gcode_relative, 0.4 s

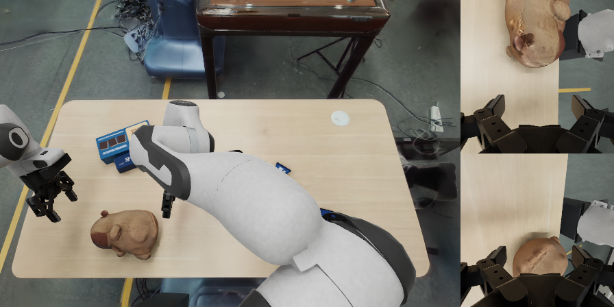R 381 172 139, -61 19 -77, -79 -5 62, 85. L 355 486 140, -57 -29 -77, -79 -6 61, 85. Camera 238 -24 892, 39 2 -92, 5 -100 -1

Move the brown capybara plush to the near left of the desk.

T1 G91 G1 X-0.7 Y0.1 Z-0.3 A0.0 B0.0 C0.0 S85.0
T2 G91 G1 X-0.8 Y0.5 Z-0.7 A0.0 B0.0 C0.0 S85.0
